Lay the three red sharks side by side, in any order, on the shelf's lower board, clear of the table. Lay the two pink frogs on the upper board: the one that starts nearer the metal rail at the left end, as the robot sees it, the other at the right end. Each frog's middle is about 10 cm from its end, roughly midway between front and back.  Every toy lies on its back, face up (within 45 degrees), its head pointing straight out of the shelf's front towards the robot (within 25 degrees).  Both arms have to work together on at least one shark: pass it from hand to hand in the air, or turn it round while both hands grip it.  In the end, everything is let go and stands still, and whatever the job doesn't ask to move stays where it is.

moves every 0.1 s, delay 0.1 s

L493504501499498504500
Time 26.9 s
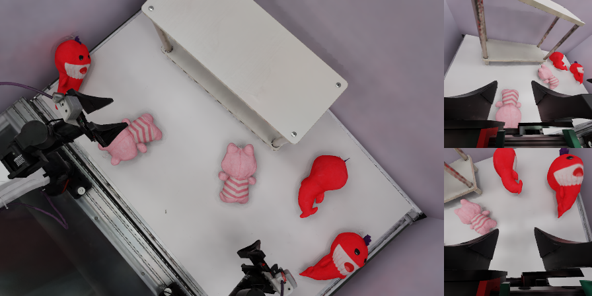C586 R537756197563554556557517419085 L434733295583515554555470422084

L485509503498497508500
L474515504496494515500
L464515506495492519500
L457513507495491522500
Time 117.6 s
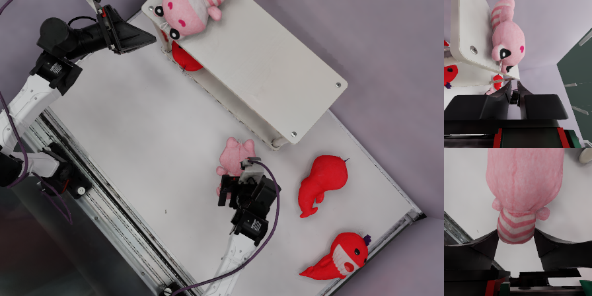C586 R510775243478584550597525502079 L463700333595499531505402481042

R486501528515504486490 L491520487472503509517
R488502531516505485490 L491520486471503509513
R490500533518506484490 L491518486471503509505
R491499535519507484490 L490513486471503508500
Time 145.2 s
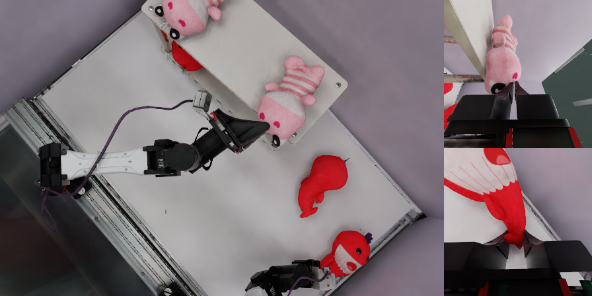C586 R580790174585551491504477403027 L529694283579487560478403509004

L513521510499500505500
L512520509498500505500
L512520509498500505500
L512520509498500505500
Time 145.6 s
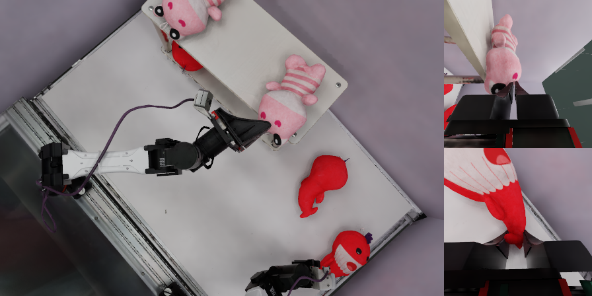C586 R580790174585551491504477403027 L529694283580488559479403509004

L512520509499500505500
L512520509499500505500
L510520509499500505500
L508519507499499505500
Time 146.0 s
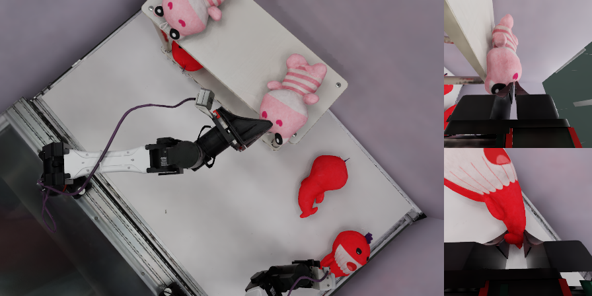C586 R580790174585551491504477403027 L530695284580488559479403509004

L508518507499499504500
L508518507499499504500
L508518507499499504500
L508518507499499504500
L508518507499499504500
L507517507499499504500
L505515506499499504500
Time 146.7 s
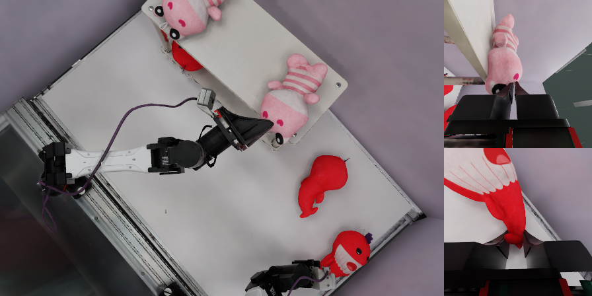C586 R580790174585551491504477403027 L531696284580488559479403510004

L504514505499499504500
L503514504500499505500
L503515504500499505500
L503515504500499505500
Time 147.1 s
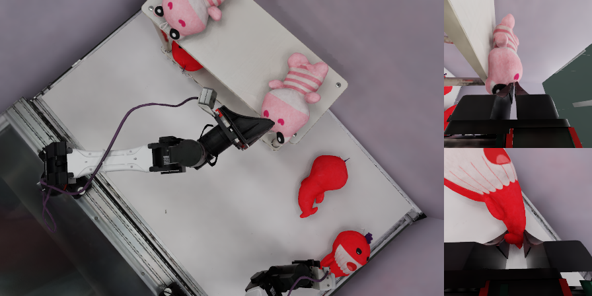C586 R580790174585551491504477403027 L532696285580488559478403510004

L503515504500499505500
L503515504500499505500
L503515504500499505500
L503515504500499505500
L503514504500499505500
L503514503500499505500
L502513502500499505500
L502513502500499504500
L502513502500499504500
L500500500500499504500
L498488497500499505500
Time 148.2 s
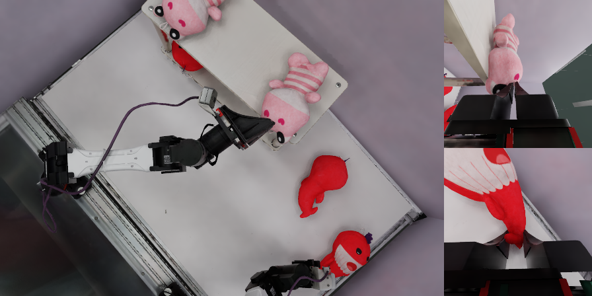C586 R580790174585551491504477403026 L532696285580488559479403510004

L492488488502495506500
L485490478504490506500
L487495464506486505500
L490498453507484505500
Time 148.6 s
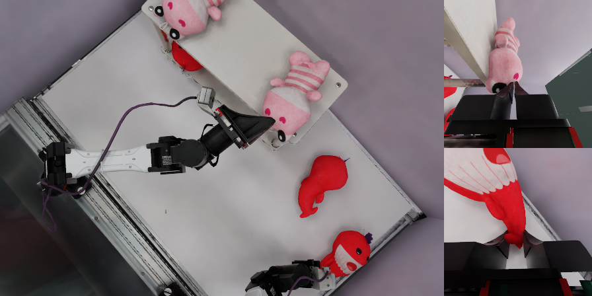C586 R580790174585551491504477403026 L531696284576493565484401507004

L493498452506486504500
L500497462506487501500
L503491476505487498500
L503483484505487495500
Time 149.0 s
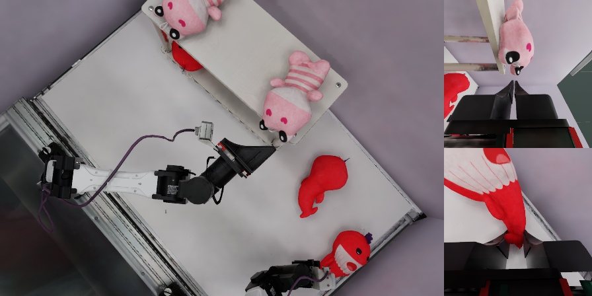C586 R580790174585551491504477403026 L534704269571496571495400499004

L500478487504489494500
L498475485503492493500
L495472483501495492500
L495472485501496492500
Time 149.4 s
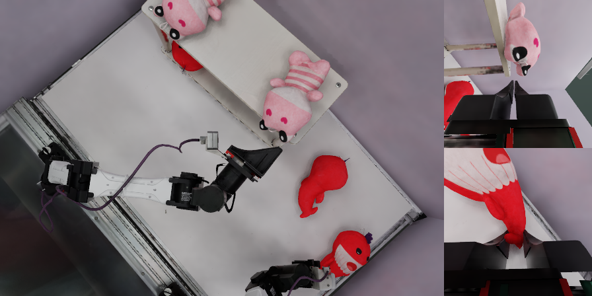C586 R580790174585551491504477403026 L537706269563494578498400494004

L496474489501497492500
L498476492501497493500
L500479492501497493500
L501479492501497493500
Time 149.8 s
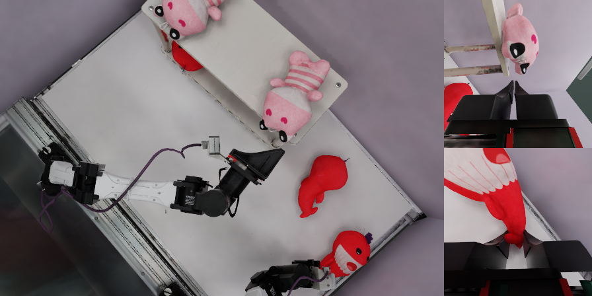C586 R580790174585551491504477403026 L538705269560493580498400493004

L498479491501498493500
L495478490500499493500
L493475489500500493500
L492473489499501492500
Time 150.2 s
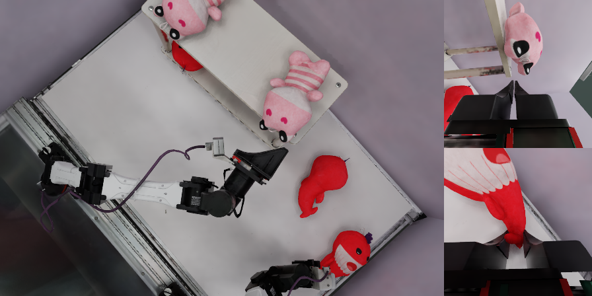C586 R580790174585551491504477403026 L540707270557492582500400491004

L493473489499501492500
L493475489499502492500
L493476488499502492500
L493476488499502493500
L493476488499502493500
L493476488499502493500
L493476488499502493500
L493476488499502493500
L493477489499502493500
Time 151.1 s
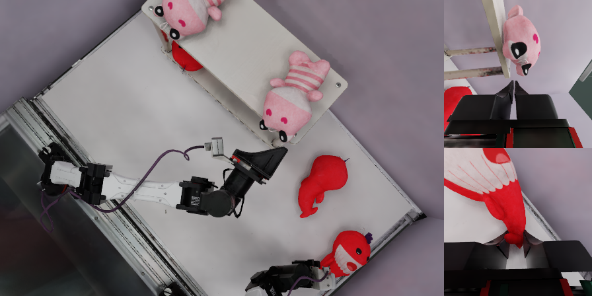C586 R580790174585551491504477403026 L539706269557492582499400491004

L493477491499501493500
L493479495499501493500
L493480500500500494500
L494482502500500495500
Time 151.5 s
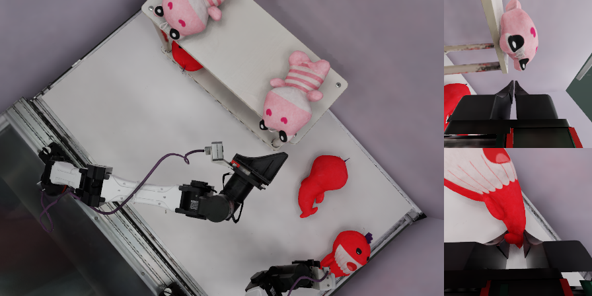C586 R580790174585551491504477403026 L539704267558491581496400492004

L494484502500500496500
L494485502500500497500
L494486501
L494486501
L494486501
L495486501
L494486502
L495486502
L495486502
L502487507
L509489512
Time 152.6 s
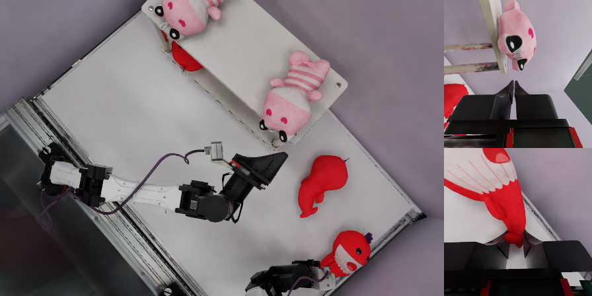C586 R580790174585551491504477403026 L539703267558490581494401492004

L508490516
L510505519
L511521523501500506500
L510522524501501506500
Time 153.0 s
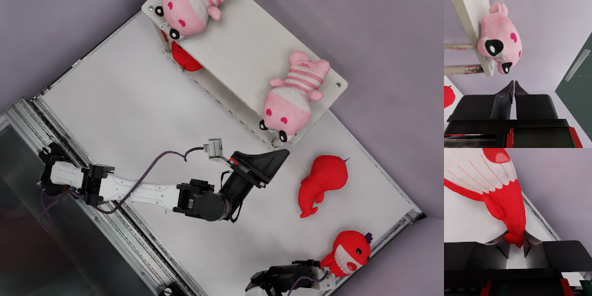C586 R580790174585551491504477403026 L539695270557487581488401492004

L510521518501501505500
L509520514501502504500
L508518512500502504500
L508518512500502504500
